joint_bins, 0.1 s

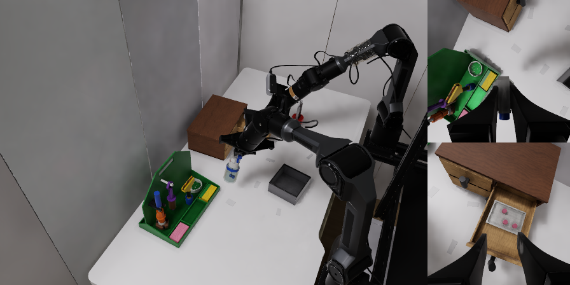R joints 24 96 -53 -33 18 25, 386 -171 143, 58 11 -81, 40 -90 17, 38. L joints -30 102 -79 5 46 28, 386 97 200, 40 -17 -90, -82 -51 -27, 14. Camera 95 842 1046, 32 -63 -71, -89 -45 0

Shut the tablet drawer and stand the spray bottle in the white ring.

128 128 126 143 139 123 85 130 131 127 133 124 114 0
